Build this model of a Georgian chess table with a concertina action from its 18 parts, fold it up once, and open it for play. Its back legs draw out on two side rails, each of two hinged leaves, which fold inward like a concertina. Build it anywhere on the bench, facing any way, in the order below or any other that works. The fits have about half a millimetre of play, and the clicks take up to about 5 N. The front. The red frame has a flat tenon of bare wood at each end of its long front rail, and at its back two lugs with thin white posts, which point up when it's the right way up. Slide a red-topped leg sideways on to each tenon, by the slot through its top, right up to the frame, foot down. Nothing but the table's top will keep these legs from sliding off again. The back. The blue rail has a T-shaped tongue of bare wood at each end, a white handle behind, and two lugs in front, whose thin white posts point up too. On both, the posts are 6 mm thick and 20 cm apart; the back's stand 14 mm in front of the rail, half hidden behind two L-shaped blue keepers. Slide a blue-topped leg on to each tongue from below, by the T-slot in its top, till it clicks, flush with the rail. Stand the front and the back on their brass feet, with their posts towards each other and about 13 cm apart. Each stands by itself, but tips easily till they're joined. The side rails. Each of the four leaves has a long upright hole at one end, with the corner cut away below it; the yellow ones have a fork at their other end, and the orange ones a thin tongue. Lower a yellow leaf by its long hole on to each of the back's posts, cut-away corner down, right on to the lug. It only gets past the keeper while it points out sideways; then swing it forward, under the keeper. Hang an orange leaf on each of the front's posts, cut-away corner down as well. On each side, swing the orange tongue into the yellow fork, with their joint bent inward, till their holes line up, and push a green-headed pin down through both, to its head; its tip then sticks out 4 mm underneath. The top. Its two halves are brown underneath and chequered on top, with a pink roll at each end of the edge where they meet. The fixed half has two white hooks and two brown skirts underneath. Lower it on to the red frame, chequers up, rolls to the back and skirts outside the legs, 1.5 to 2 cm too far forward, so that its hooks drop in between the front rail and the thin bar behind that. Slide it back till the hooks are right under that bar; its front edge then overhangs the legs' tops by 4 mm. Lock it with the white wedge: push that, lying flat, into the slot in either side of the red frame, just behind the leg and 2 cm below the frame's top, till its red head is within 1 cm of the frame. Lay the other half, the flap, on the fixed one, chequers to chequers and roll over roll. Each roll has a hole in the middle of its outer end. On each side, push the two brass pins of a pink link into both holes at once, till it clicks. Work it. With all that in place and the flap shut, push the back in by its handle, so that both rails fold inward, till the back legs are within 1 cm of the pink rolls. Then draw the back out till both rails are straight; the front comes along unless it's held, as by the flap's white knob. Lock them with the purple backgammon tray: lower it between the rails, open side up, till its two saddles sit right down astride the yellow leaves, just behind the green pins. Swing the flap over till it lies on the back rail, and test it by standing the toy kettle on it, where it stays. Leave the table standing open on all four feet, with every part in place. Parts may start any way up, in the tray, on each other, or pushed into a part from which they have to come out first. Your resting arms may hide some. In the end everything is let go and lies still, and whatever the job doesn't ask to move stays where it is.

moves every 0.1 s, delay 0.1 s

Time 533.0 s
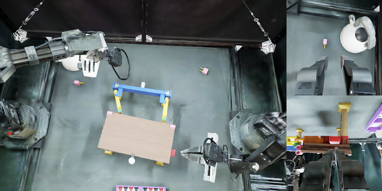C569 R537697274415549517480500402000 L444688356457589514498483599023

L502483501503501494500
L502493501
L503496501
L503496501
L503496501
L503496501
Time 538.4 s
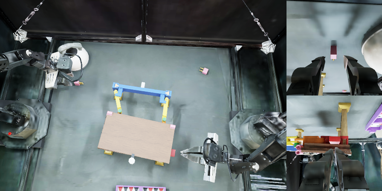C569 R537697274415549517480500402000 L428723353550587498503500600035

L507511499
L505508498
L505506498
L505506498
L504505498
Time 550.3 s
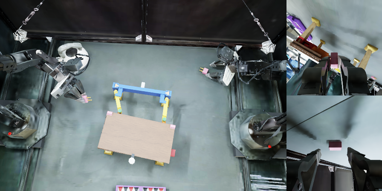C569 R578726369437570532455499411047 L450702323566557451516553584014

R493506500
R493507500
R493506500
R493507500
R494505499
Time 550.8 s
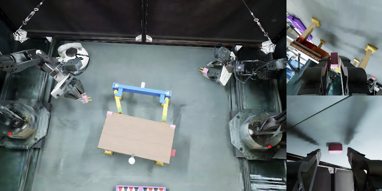C569 R576728370436570532454499411047 L450702323566557451516553584014

R496503498
R498502497
R498502497
R498502497500499500460
R498501497500499500460
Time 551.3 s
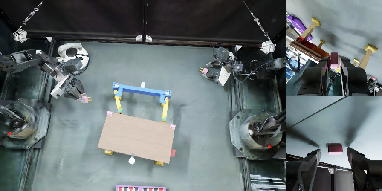C569 R575729370436570532454499411041 L450702323566557451516553584014

R498502497499499500465
R499501497499499500475
R499501497499499500475
R499501498499500500475
hold
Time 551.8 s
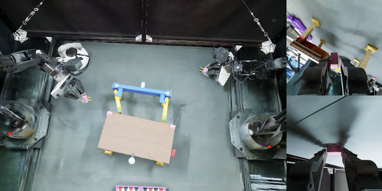C569 R575729370436570532455499411026 L450702323566557451516553584014

R499501498
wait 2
R500491500 L501504495503502505490
R500482499 L502508490506505511490
R496469496 L504508486510507513490
R491463493 L505507487513508512490
R492472494 L504504493511505507490
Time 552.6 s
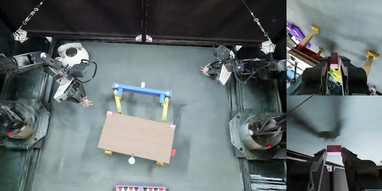C569 R574723368436571530455497411026 L450705319556568453514549586014

R489476487501498499490 L506501495512504505490
R487475481 L509499497513503505490
R487476482 L510498495513504504490
R485480477500499500490 L513494494514504502490
R484483473498499502490 L516491495514503500490
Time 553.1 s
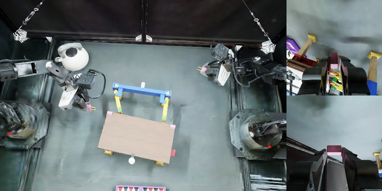C569 R568712362436571529456497410026 L453705315547580462515535592014

R483484471497499502490 L517489495515503499490
R484493468493497504490 L516489495512502497490
R484501465488496505490 L516488496510502496490
R487505469488496505490 L514490498508501496490
R487505468486496505490 L514493499506501497490
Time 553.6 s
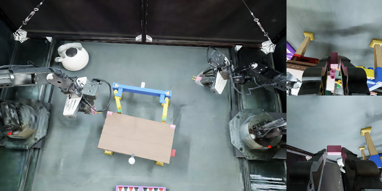C569 R560708348432571519461486409026 L459702312548584474518520596014

R486507465484495506490 L514495500503501498490
R489506470486496505490 L512497501
R489503469485496505490 L508498502
R489502466483496505490 L505498503
R491502472486497504490 L503498503
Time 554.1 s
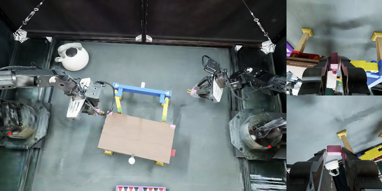C569 R554710334426567499469464412026 L463701311549584475520517597014

R492501470485497504490 L503499503
R492499466483496505490 L503499503
R494499472486497504490 L503499503
R494497471485497504490 L502498502
R494495466482497505490
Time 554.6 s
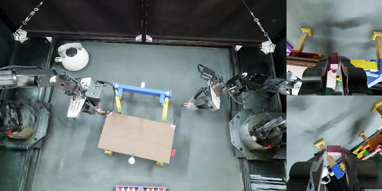C569 R550710321423560479477444420026 L463700311549584476520516597014

R492492462478496506490
R492491464477497506490
R493489469477498506490
R493488471477498506490
R493486475477499506490
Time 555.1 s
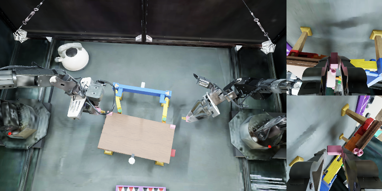C569 R547707306420544458487420441026 L463700311549584476520516597014

R493486479477500506490
R494484483477501506490
R495485486479502505490
R497488491485502504490
R497490493487501503490
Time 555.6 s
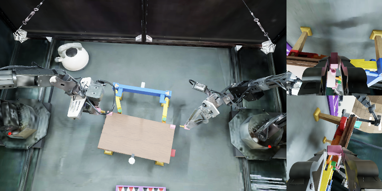C569 R544701297418522447494405471026 L463700311549584476520516597014

R497490495488502503490
R497490495489502504490
R495493498493502503490
R494496500496501502490
R492497502
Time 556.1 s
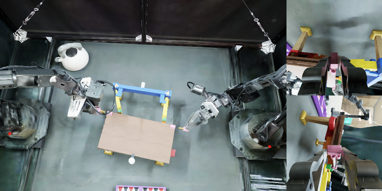C569 R542698295417511445497401486026 L463700311549584476520516597014

R492497503
R494497503
R497498503
R498499504
R498498504
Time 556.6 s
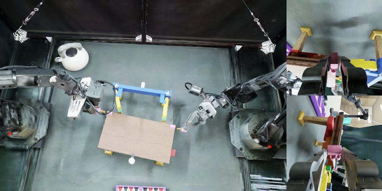C569 R540698294417510445497401488026 L463700311549584476520516597014

R498498504
R498498504
R499498503
R499498503
R500499502
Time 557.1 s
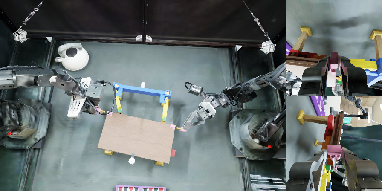C569 R540698295417509445497401487026 L463700311549584476520516597014

R500499502
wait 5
R499500500 L502501499
R497500500 L504501499
R497500501 L504501498
R498500502 L502501497
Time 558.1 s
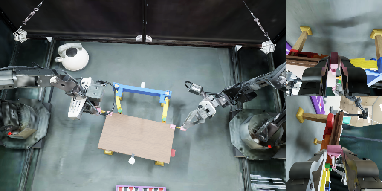C569 R539697296416509446498401486026 L464700311549584476520516597014

R498502499 L502502499
R499503498 L502503501
R499502496 L501503503
R498501496 L501501504
R498500495 L501499503
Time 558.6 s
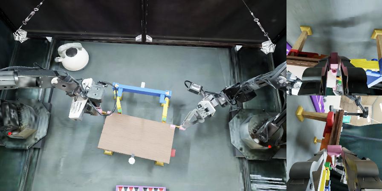C569 R539697296416509446499401486026 L465701310549584476520516597014

R499499496 L501498502
R499499499 L501499501
R499499500 L501499500
R499501501 L500501499
R499503502 L500503499
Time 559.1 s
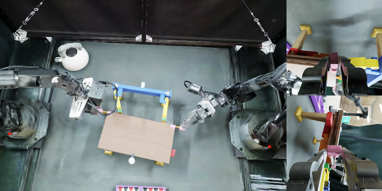C569 R538697296416509446499401486026 L465700311549584476520516597014

R499504500 L501503499
R499505498 L500504501
R498503497 L500503502
R498502497 L500502503
R498500496 L500501502
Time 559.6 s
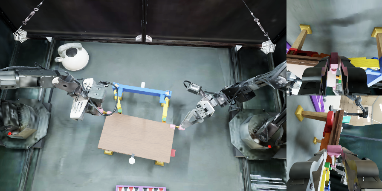C569 R538697296416509446499401486026 L465700310550584476520516597014

R499499497 L501498501
R499499499 L501499500
R499499500 L500499499
R498500499 L501500500
R497501499 L503500500
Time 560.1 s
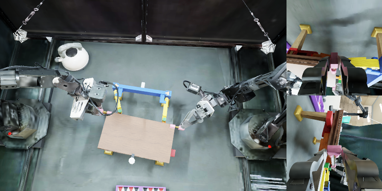C569 R538697296416509446499401486026 L466700310549584476520516597014

R496502499 L504501500
R495503499 L504502500
R496502499 L503501500
R498501499 L502501501
R498501498
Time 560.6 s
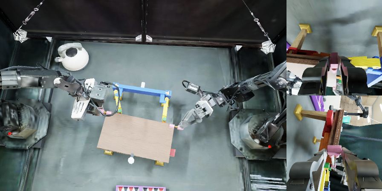C569 R537697296416509446499401486026 L467700310549584476520516597014

R498501498
R499501498
hold
hold
hold
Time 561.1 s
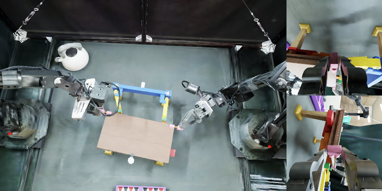C569 R536697296417509446498401486026 L467700310549584476520516597014

hold
R498501500498500500490 L501500500502500500490
R498500500496500500490 L502500500503500500490
R497499501495500501490 L503500499504500500490
R497499501495500501490 L503500499504500500490
R497499501495500501490 L503500499504500499490
R497500501495500501490 L503500499504501499490
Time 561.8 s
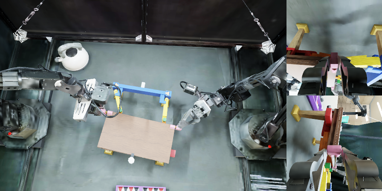C569 R535698296417506445498400492026 L468700311550584480519512597014

R497499501495500502490 L503500499504501499490
R497499501495500502490 L503500498504501500490
R497499502495501501490 L504500498505501499490
R496499502496501501490 L505499498505501499490
R495499503495501502490 L504499498503501499490
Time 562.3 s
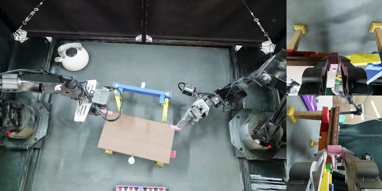C569 R534697296417500444500400500026 L469700310550585485520506598014

R495499502495501502490 L502500499
R496499502497501501490 L501500499
R496499503
R496499503 L502499499
R496499503
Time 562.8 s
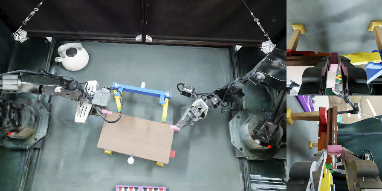C569 R534697296417497444501400505026 L469701310550585486520504598014

R496499504
R496499504
R496499504
R497499503 L502499499
R497499503
R496499504
R497499503
R497499503
R496499504 L502499499
R496499504
R497499503 L502499499
R499500501 L501500500
R500500500500500500490 L499501500500500500490
R500500500500500500514 L499501500500499501514
R500500500500500500509 L500501501500499500509
R500500500500500500507 L500501500500500500507
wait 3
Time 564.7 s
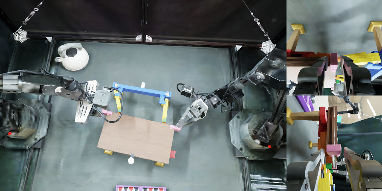C569 R534697296417496444501400505034 L469701310550585486519504598023

R508500505 L494492501
R515501510 L490483502
R521501517 L491470504499498501500
R526501519 L496461507497494502500
R523500515 L500464507497494502500
R515500508 L512470507497492504505
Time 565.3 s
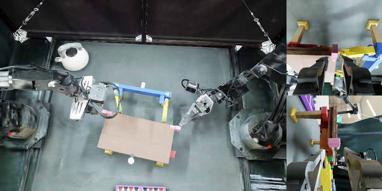C569 R540698301417497444501400505034 L467692311548586485517507598023

R508500500 L524473507496488505505
R504500497 L527478505495488506500
R503500498 L530480502496488506500
R503500498 L533480502496486507500
R503499498 L528484502497489505500
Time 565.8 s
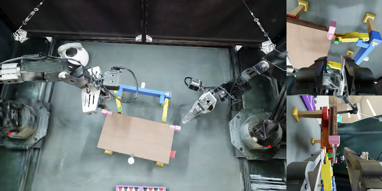C569 R542698303417497444501400505034 L477681314544589488496515599027

R502499499 L530484503498487505500
L533483503498483506500
L525486501498488504500
L525487501499487504500
L530485503499483504500
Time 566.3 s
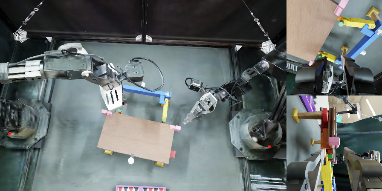C569 R542698302417496444501400505034 L490676314538592493473518595027

L534490502499480505500
L534494501500479505500
L532501501501479506500
L531506501501479507500
L529510501502480506500
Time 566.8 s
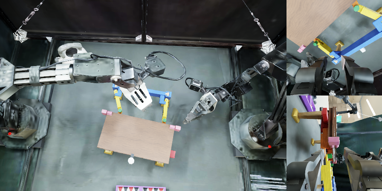C569 R543698302417496444501400505034 L504676315529596502443515581027

L527513501502479506500
L525514500503479505500
L524515499504478504500
L522515498505478503500
L520515498505479503500
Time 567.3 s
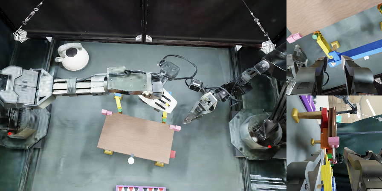C569 R543698302417496444501400505034 L516686314517598513418507557027

L518516498506479502500
L516516499507478501500
L514517498507478500500
L512517498507479499500
L508508499505486499500
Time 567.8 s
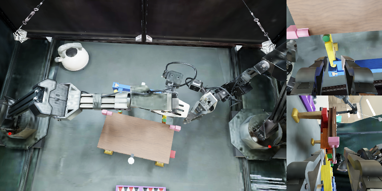C569 R543698302417496444501400505034 L524698313507597524404500526027

L505507503504492499500
L503506504503495498500
L502505506503495498500
L500504505502497499500
L498504506
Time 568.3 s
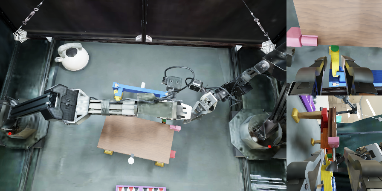C569 R543698302417496444501400505034 L526705313504596528401500515027

L498503506
L498499505
L498495504501499499491
L498493505502498499491
L497492504502498499494
